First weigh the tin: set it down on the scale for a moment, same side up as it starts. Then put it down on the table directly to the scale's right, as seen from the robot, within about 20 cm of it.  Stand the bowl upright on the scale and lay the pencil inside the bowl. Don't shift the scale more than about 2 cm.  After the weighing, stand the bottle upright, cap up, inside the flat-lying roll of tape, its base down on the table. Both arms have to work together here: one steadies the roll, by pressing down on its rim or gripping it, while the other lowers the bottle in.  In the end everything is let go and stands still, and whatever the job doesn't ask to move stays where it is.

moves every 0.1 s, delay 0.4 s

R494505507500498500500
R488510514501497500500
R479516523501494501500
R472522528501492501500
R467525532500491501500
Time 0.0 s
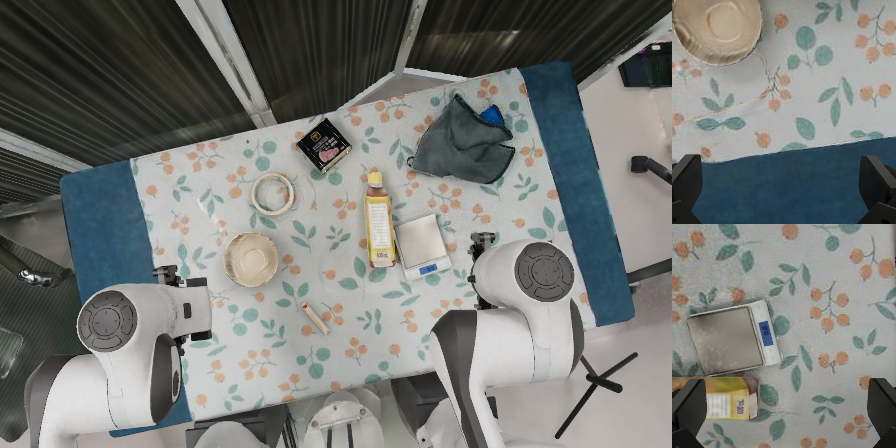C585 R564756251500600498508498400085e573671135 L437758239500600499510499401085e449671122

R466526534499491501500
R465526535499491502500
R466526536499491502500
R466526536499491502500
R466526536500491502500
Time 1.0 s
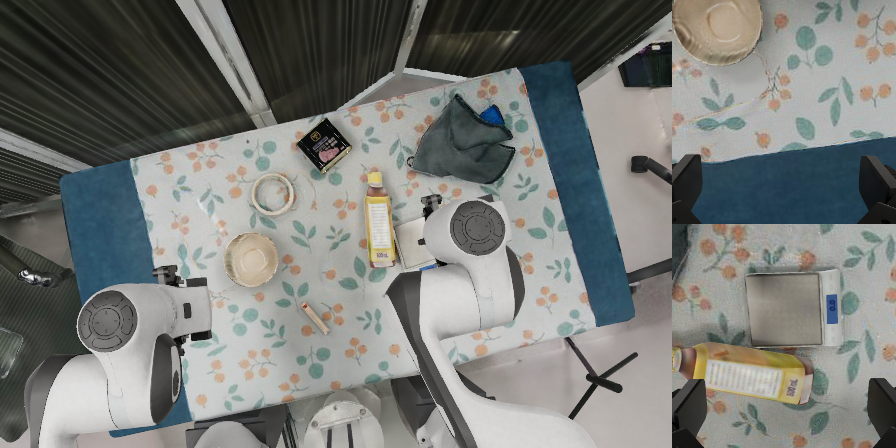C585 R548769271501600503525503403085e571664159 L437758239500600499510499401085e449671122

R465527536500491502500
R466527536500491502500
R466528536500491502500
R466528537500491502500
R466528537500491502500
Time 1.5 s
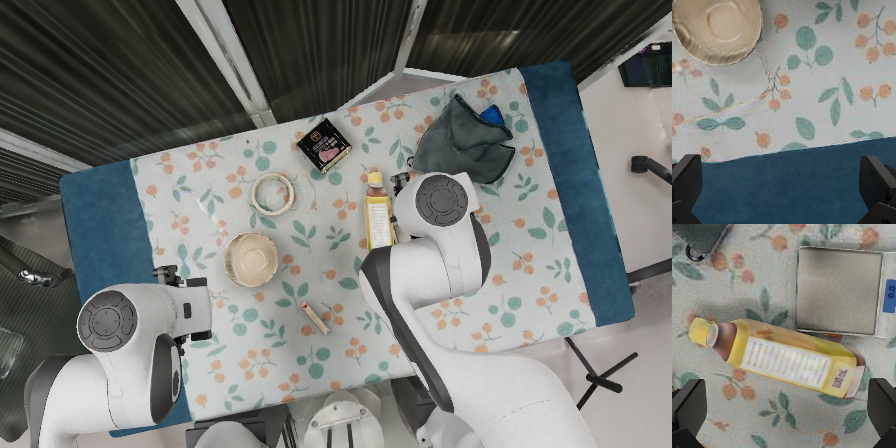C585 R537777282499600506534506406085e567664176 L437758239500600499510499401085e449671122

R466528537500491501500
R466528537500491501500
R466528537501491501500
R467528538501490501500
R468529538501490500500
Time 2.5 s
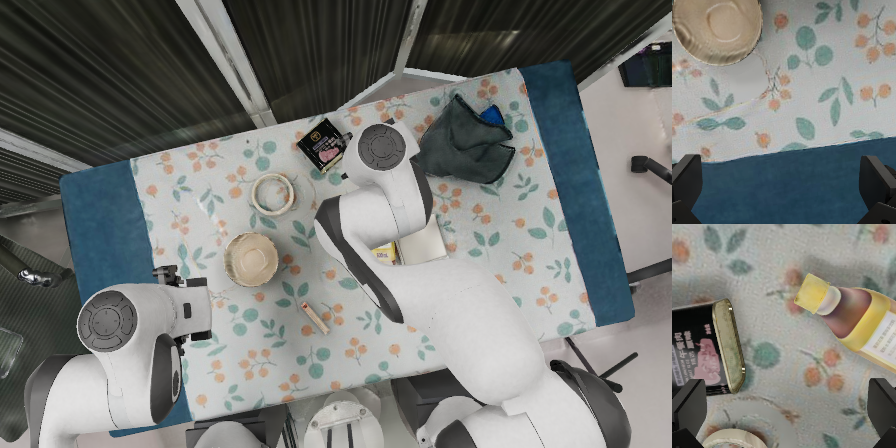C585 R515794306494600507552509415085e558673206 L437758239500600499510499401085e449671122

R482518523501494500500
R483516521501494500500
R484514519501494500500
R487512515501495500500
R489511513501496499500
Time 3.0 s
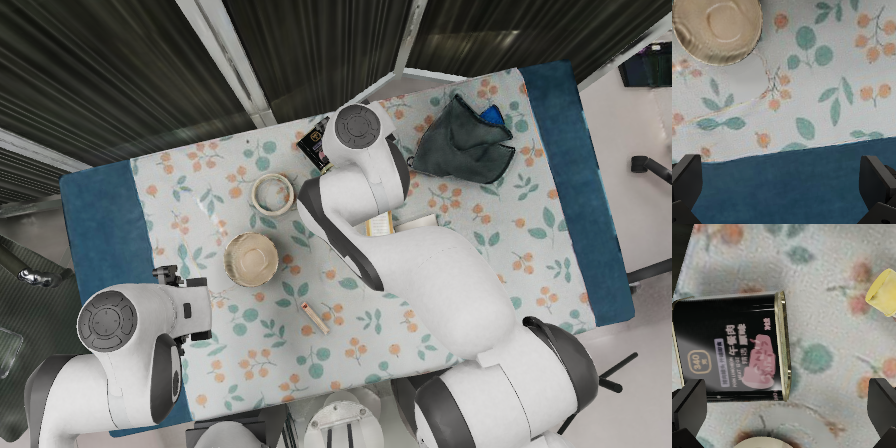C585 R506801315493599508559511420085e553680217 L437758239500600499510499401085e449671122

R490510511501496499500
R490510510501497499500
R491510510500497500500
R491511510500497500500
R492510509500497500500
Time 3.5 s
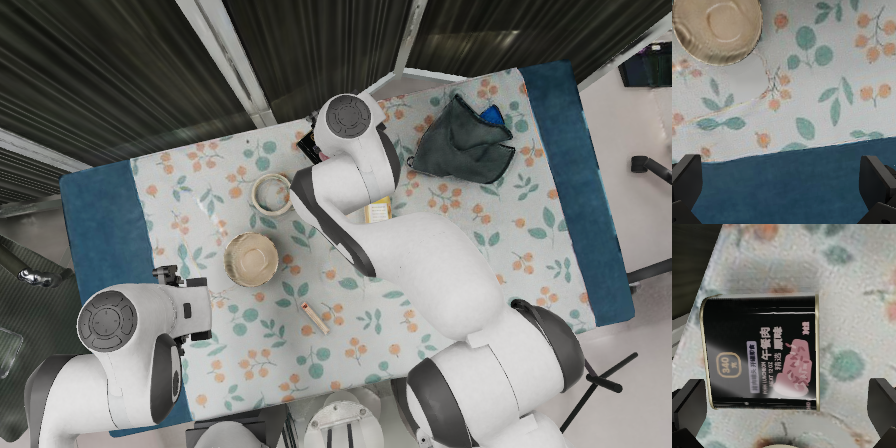C585 R502804320492599509562512422085e552684222 L437758239500600499510499401085e449671122

R493509507500497499500
R495507504
R496506503
R497505502
R497505502
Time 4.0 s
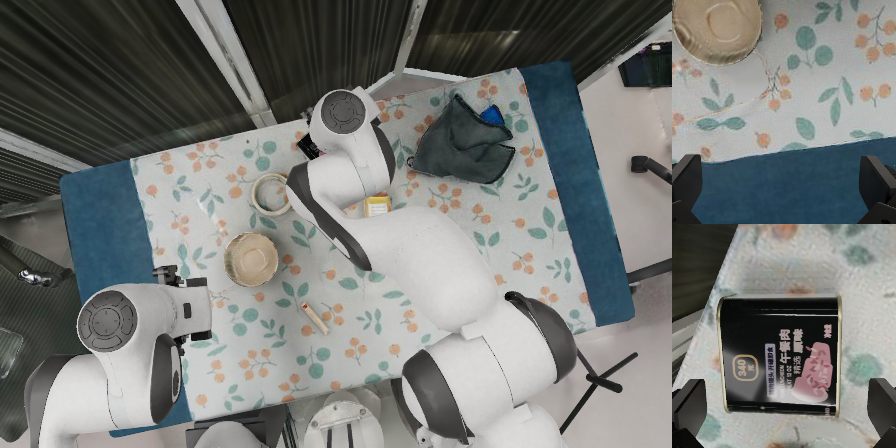C585 R500805323492599509563513423085e551687224 L437758239500600499510499401085e449671122

R498505501
R499504501
R500502500
hold
hold
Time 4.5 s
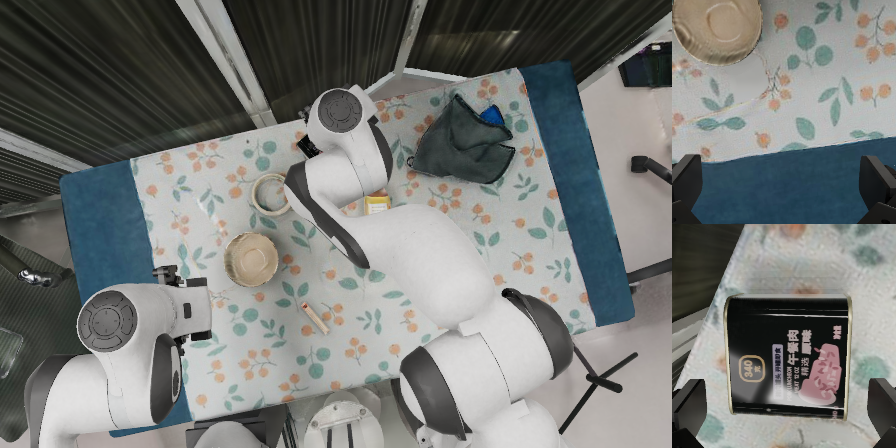C585 R499806324492599510564513424085e550688225 L437758239500600499510499401085e449671122

R501498499
hold
hold
hold
hold
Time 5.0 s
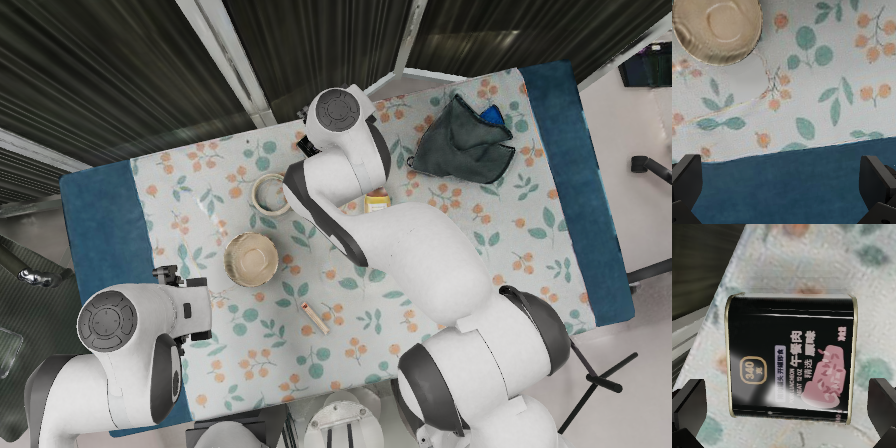C585 R499807324492599509565512425085e550689226 L437758239500600499510499401085e449671122

R501504500
R502510500
R502514500
R503518501
R502519502
R501517503
R500515504
R499513505
R499513505
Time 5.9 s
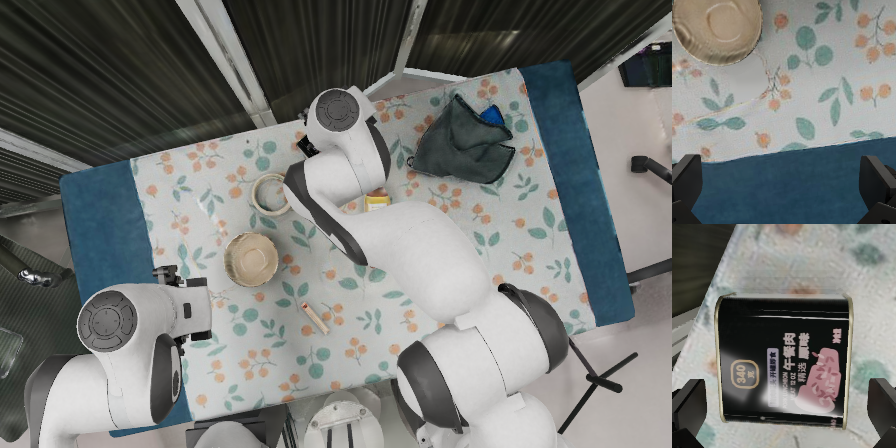C585 R499810323493599508565510425085e549690227 L437758239500600499510499401085e449671122

R499511505
R499509505
R499508505
R498506506
R498505506
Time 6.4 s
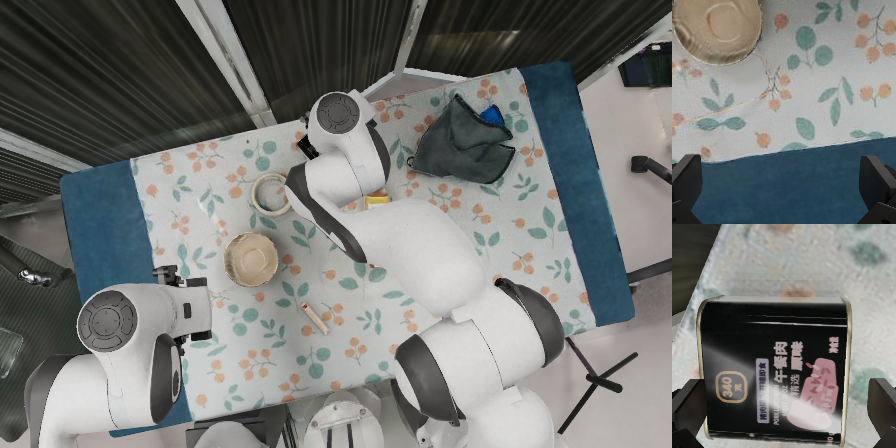C585 R500815323493600507565510425085e549692228 L437758239500600499510499401085e449671122

R498504506
R498503506
R499503505
R499503504
R499503503
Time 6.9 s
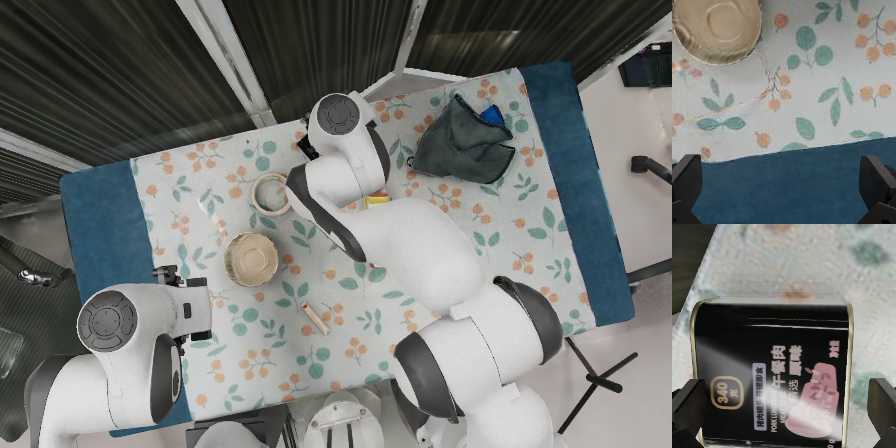C585 R500816323493600507565510425085e549692229 L437758239500600499510499401085e449671122

R499501501
hold
hold
hold
hold
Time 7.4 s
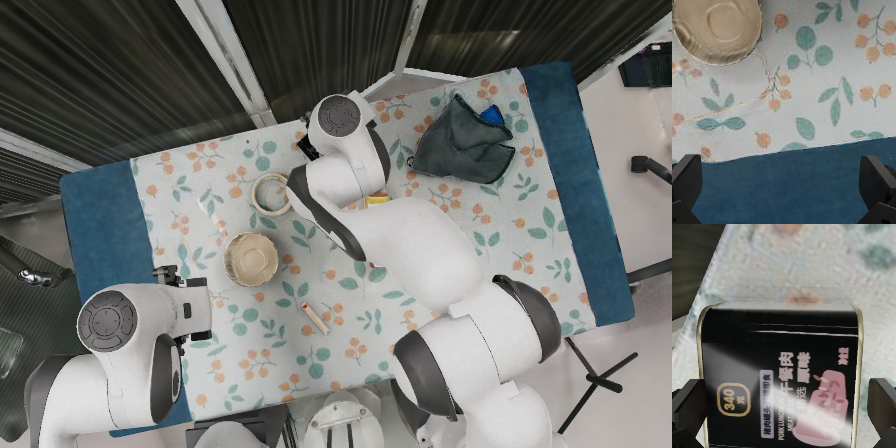C585 R500817324492599509565512425085e549693229 L437758239500600499510499401085e449671122

R500499500
R499499501
R498499502
R497500503
R497501503
R497502503498500499500
R497503503497500498500
R496503503496500497500
R496503503495501496500
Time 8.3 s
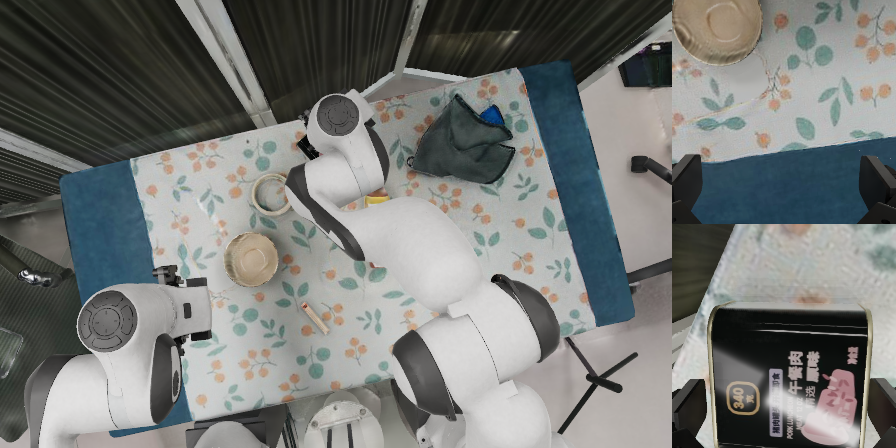C585 R499816325492599510565513425085e548693230 L437758239500600499510499401085e449671122

R496504504495501496500
R496504504495501496500
R496505504495502496500
R496505504495502496500
R496506503495502496500
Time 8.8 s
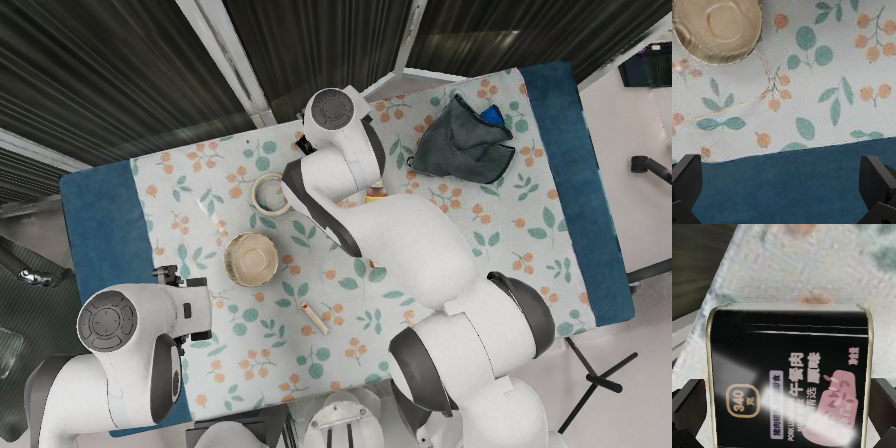C585 R498817326494600507566509425085e547695231 L437758239500600499510499401085e449671122

R497507503496502497500
R498508502497502498500
R498506501498502499500
R499504500
hold
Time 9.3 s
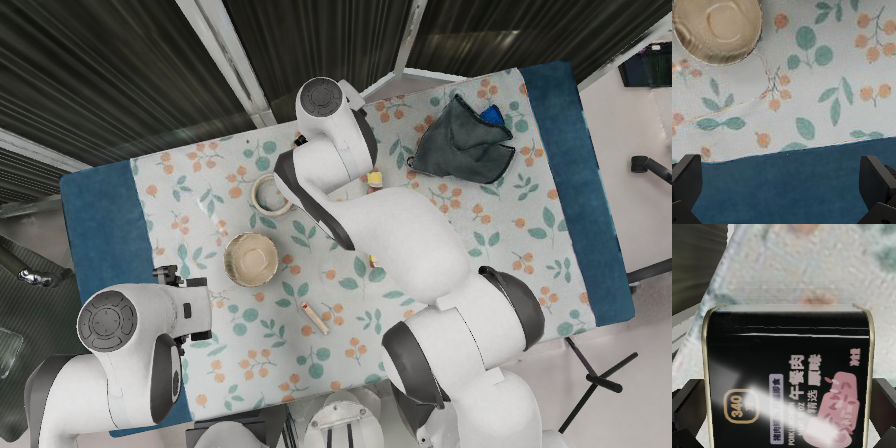C585 R497818327499600502567502425085e545698232 L437758239500600499510499401085e449671122

hold
hold
hold
R499500500499502499460
R499500500499501499460
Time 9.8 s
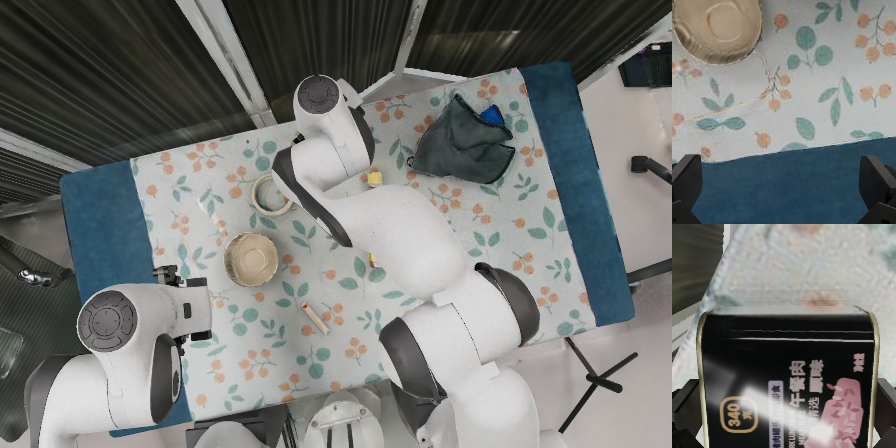C585 R497820327499600501566501425085e545700234 L437758239500600499510499401085e449671122

R500501499499501500460
R500501499500500500460
R500501499500500500460
hold
hold
hold
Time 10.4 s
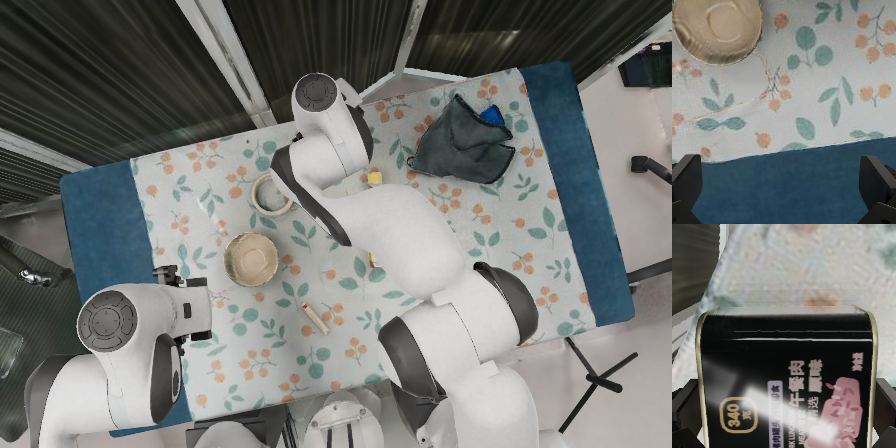C585 R497820327500600500565500424083e544700234 L437758239500600499510499401085e449671122

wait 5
R501490499
R501479499
R505465495500502500490
R509451491500504500490
R516442484500506500490
R523440477500508501490
R530444468500510501490
R534449463500511501490
R537455458499512501490
R537459455499513502490
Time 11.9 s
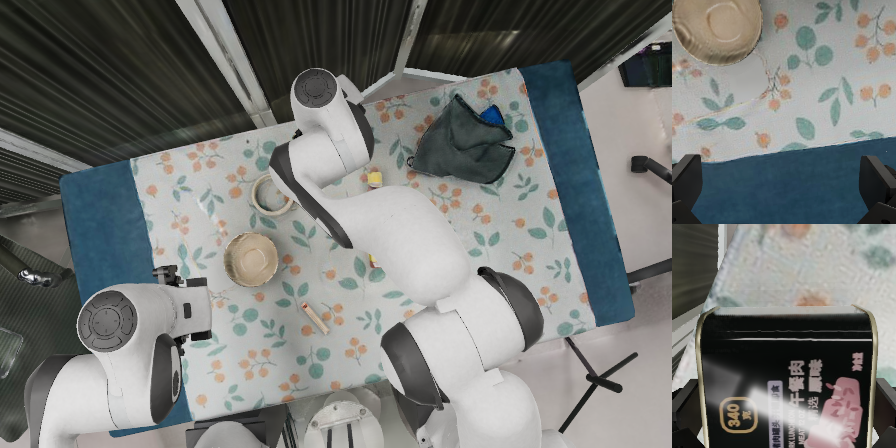C585 R498812327501600500562500422083e546697231 L437758239500600499510499401085e449671122

R538465453499513502490
R538469452500513503490
R539474452501513503490
R538479453502512503490
R538482453502512503490
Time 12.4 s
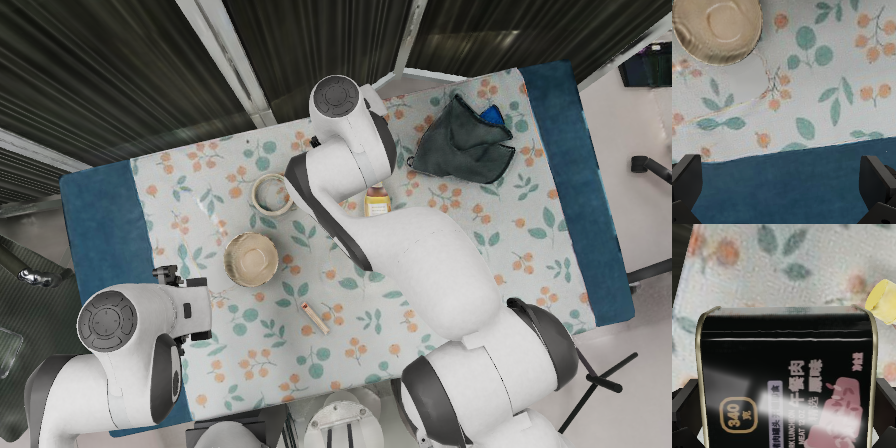C585 R508800318503600500552499414083e551684221 L437758239500600499510499401085e449671122

R537484453502512504490
R537486454502512504490
R537486455503513504490
R537488455503513504490
R536490456503513504490
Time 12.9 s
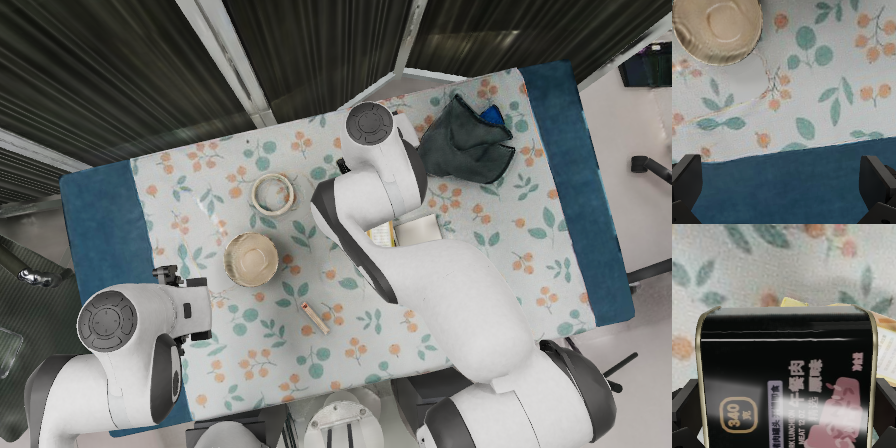C585 R521796305504600498539497408083e556675209 L437758239500600499510499401085e449671122

R535495456503513504490
R534499457504513503490
R532505459504512503490
R531508460504512503490
R530511463503512503490
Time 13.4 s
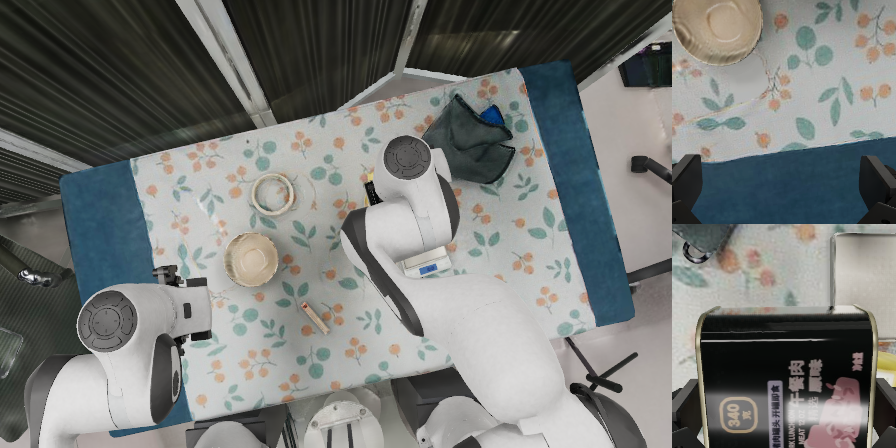C585 R534797291503600497525496403083e561669199 L437758239500600499510499401085e449671122

R528512466503512503490
R521506475504509503490
R514507482504507503490
R509507487504505503490
R506507491504504503490
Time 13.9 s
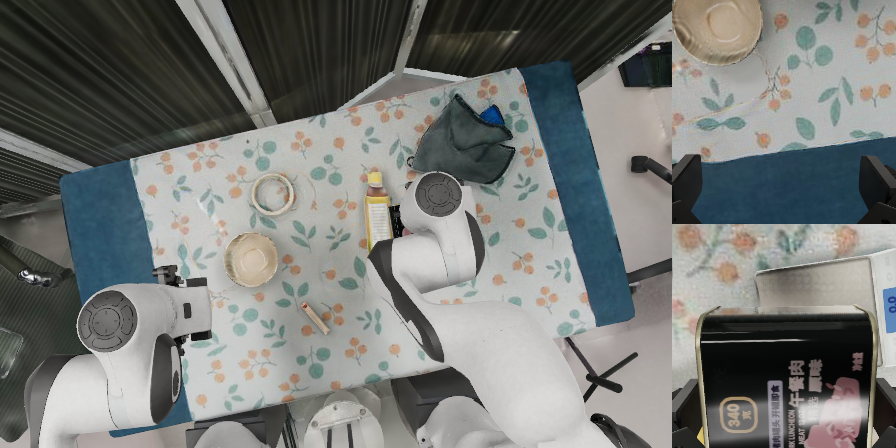C585 R546803279503600497511497401083e565666192 L437758239500600499510499401085e449671122

R504508494503503503490
R502508497503503502490
R502507499503502502490
R501506500503502502490
R501505500502502502490
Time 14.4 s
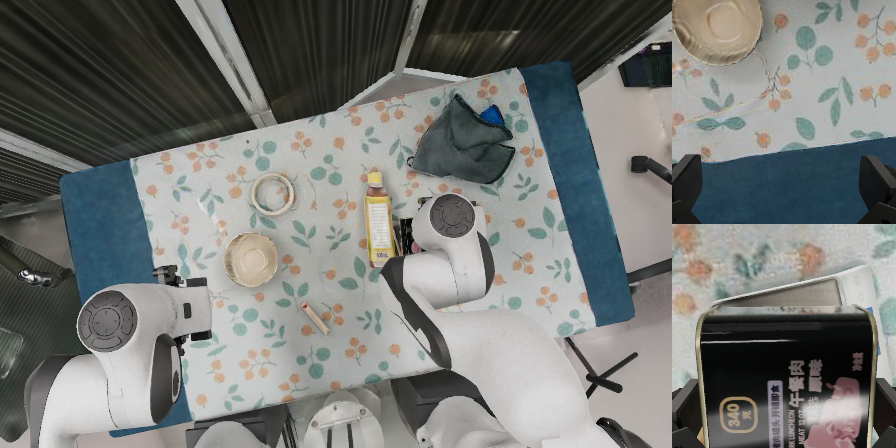C585 R551809273502600498505498400083e566666192 L437758239500600499510499401085e449671122

R501505500502502502490
R501505500502502502490
R501502501503502502490
R501499501503502502490
R501498501502502502490
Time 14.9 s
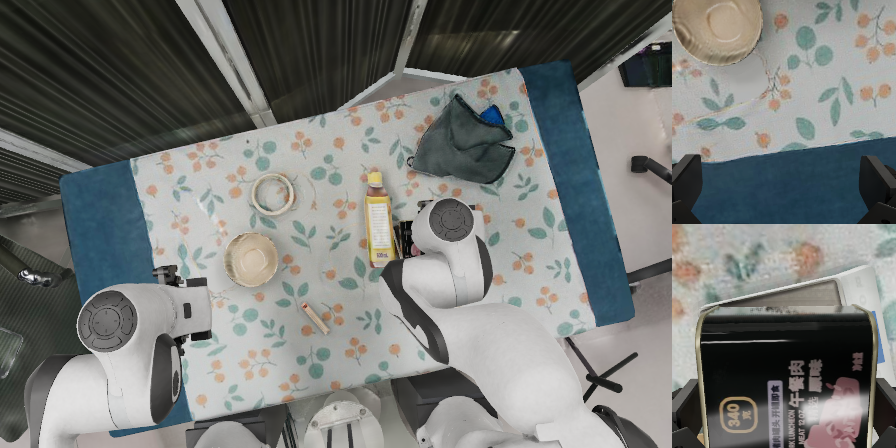C585 R551814272502600498505498400083e565667195 L437758239500600499510499401085e449671122

R501498500502502502490
R501497500502502502490
R501497499502501502490
R502497499
R502497499
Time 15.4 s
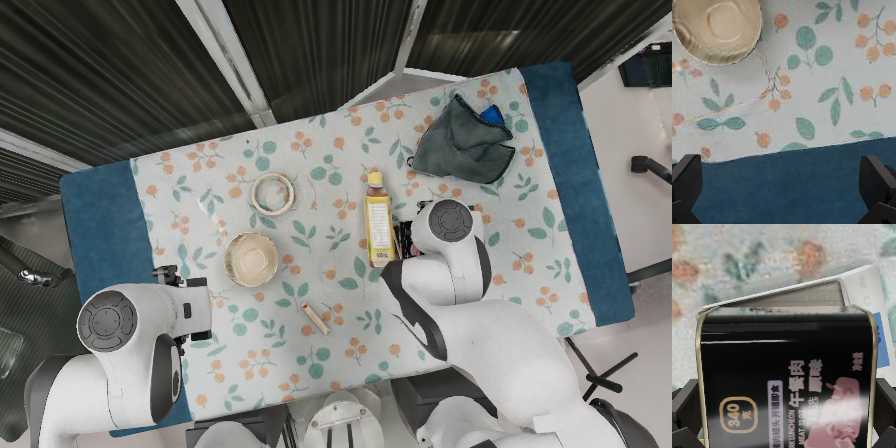C585 R551815272502600498504498400083e565668197 L437758239500600499510499401085e449671122

R501497498
R501497498
R500497498
R500497499
R499497500
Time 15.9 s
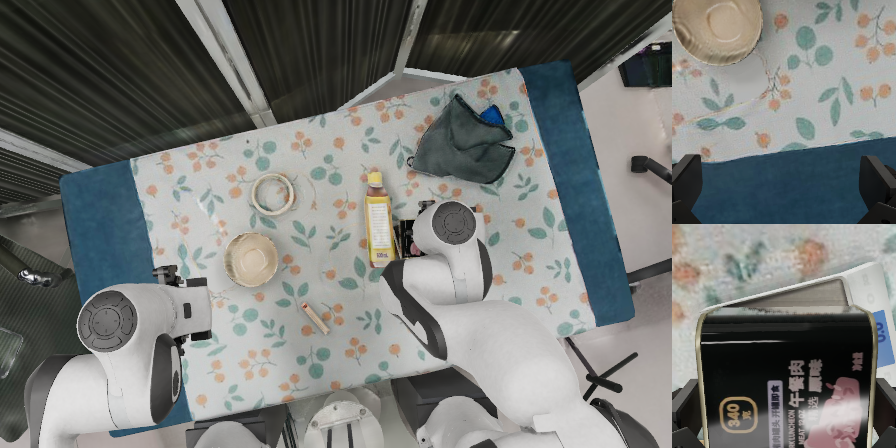C585 R551815273500600500502500400083e565668197 L437758239500600499510499401085e449671122

R499497500
R499498500
hold
hold
hold
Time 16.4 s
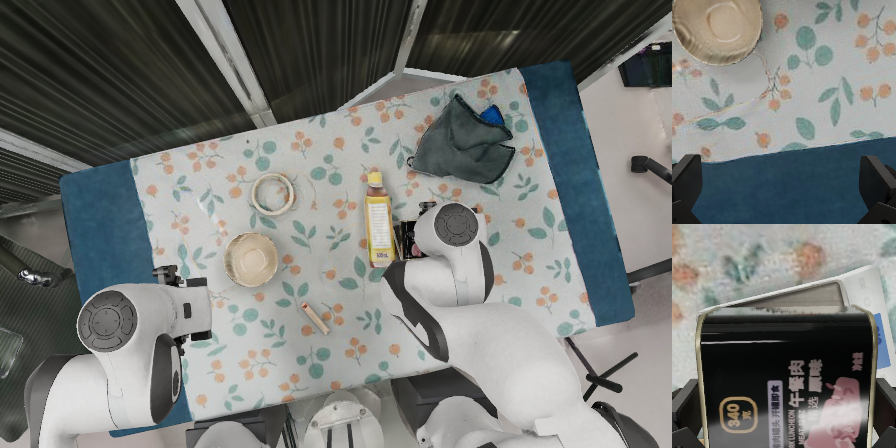C585 R551815272500600500503500400083e565668196 L437758239500600499510499401085e449671122

hold
R499501500499500500514
hold
hold
hold
hold
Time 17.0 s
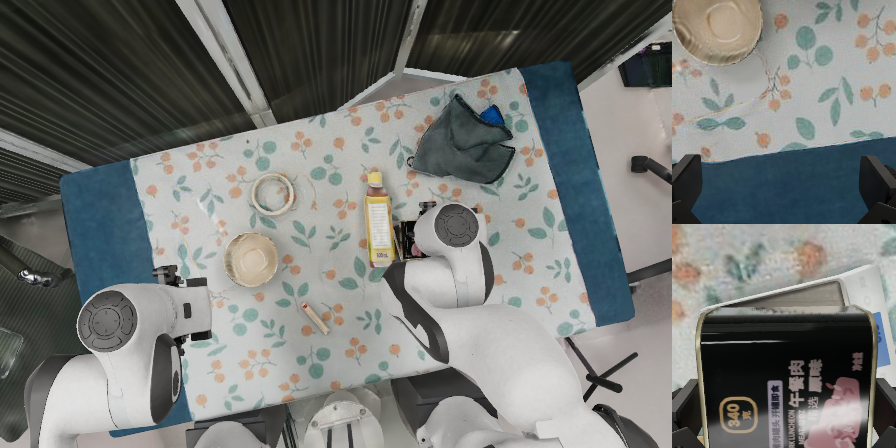C585 R551814272500600501503501400083e565667195 L437758239500600499510499401085e449671122

R501502500
R501502500
R501502500
R501502500
R501502500
R501502500
R500502501
R500496501
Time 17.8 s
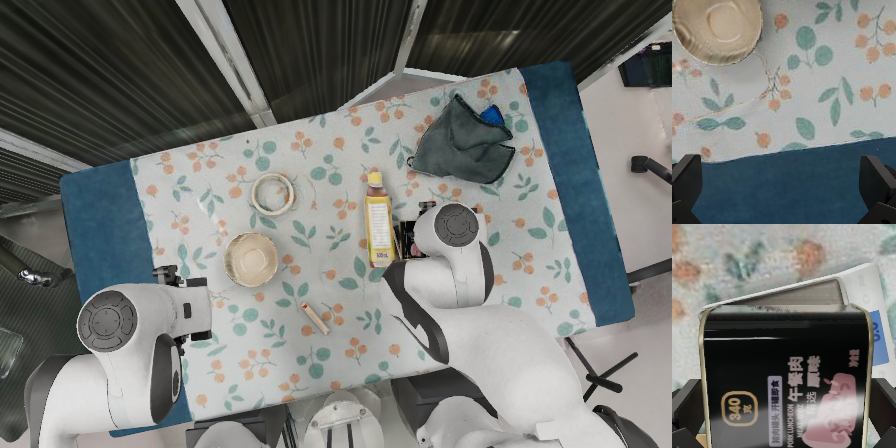C585 R551814272500600500503500400085e565667195 L437758239500600499510499401085e449671122

R500490501
R500485500503500500500
R500481498506500500500
R500482495511500500500
R501484492514500500500
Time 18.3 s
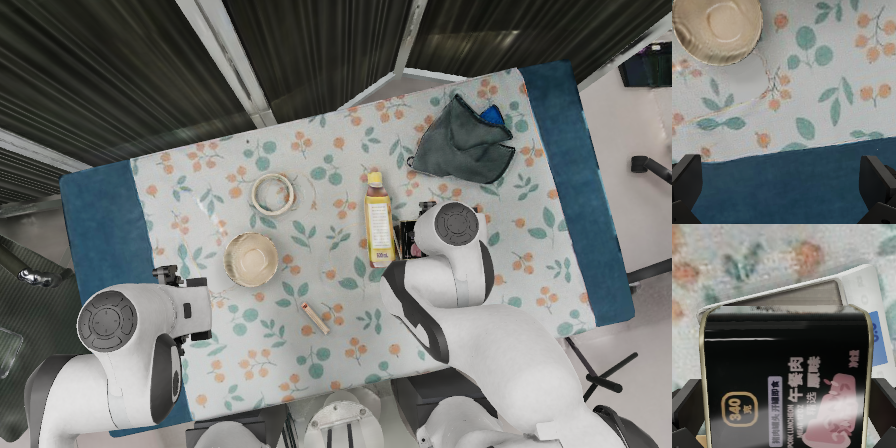C585 R551814272500600499503499400085e565667195 L437758239500600499510499401085e449671122

R501493490512500500500
R501500489508501500500
R500504492506501500500
R500506496505501500500
R499508498504501500500
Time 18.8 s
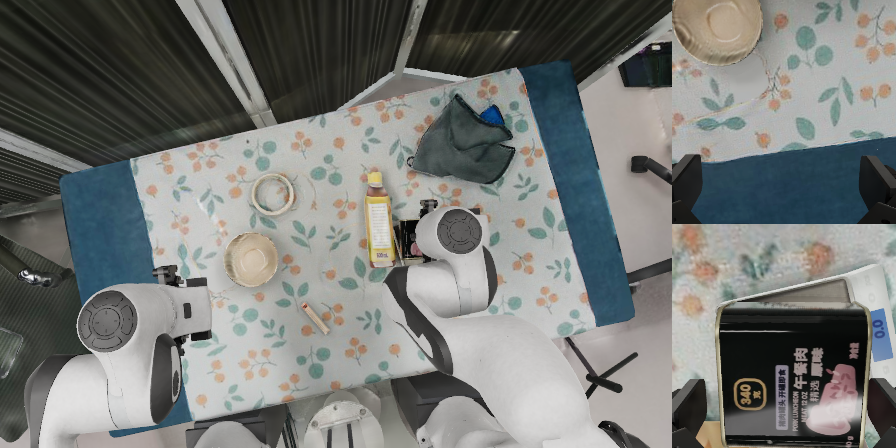C585 R551810273499600506504506400085e566666191 L437758239500600499510499401085e449671122

R499508499503501499500
R499508499503501499500
R499507500503501500500
R498505500503501500500
R498504500503501500500
